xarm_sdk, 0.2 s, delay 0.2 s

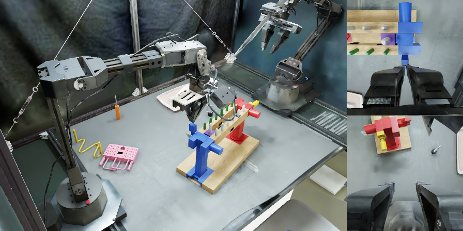R -3 -293 308, -1 46 -89, 100 0 -1, 28. L -64 115 224, 0 -1 -100, -20 98 -1, 0. Camera -573 586 755, 63 -49 -60, -62 -79 0
right.set_servo_cartesian([-2.8, -293.0, 308.2, -179.3, -27.5, 89.9])
right.set_gripper_position(377)
left.set_servo_cartesian([-63.8, 115.3, 224.0, -179.3, 0.1, -168.6])
left.set_gripper_position(0)

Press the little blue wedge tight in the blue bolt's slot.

right.set_servo_cartesian([-0.9, -287.0, 303.4, -179.9, -25.9, 90.1])
right.set_gripper_position(374)
left.set_servo_cartesian([-64.5, 115.6, 219.6, -179.9, 0.6, -168.7])
